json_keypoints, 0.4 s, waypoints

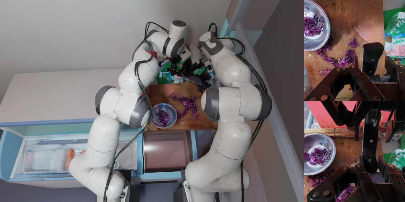R 627 -160 251, -3 71 -70, 100 0 -4, 31. L 631 -112 265, -1 1 -100, 100 -9 -1, 50. Camera -102 -1 1136, 51 2 -86, 0 -100 -2
{"right": {"points": [630.2, -245.3, 334.9, 601.6, -160.0, 251.6, 652.1, -159.9, 249.7]}, "left": {"points": [632.5, -113.2, 385.0, 666.1, -114.9, 264.6, 596.4, -108.8, 265.4]}}

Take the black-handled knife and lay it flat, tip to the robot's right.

{"right": {"points": [630.0, -245.3, 334.9, 616.7, -160.0, 251.1, 636.7, -159.9, 250.3]}, "left": {"points": [626.7, -107.8, 379.4, 662.0, -110.4, 259.4, 592.1, -104.4, 259.3]}}
